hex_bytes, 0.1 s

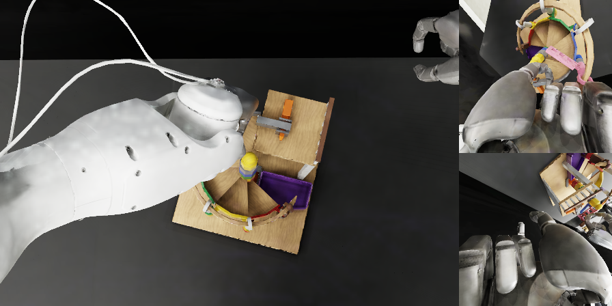R 308 779 317, -26 97 2, -8 0 -100, 24, tips -48 -78 195, -44 -108 195, -26 -77 96, -8 -80 90, 10 -86 79. L 13 797 177, 1 94 -34, -1 34 94, 0, tips -40 92 185, -40 97 186, -25 79 99, -6 81 93, 14 87 84. Camera 1030, 0 98 20, 100 0 0

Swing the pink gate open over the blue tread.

800800800800800800BBE8008008008008008008008008008008008008008008008018028118068057FEFFF800800800800800800800800800800800800800800800
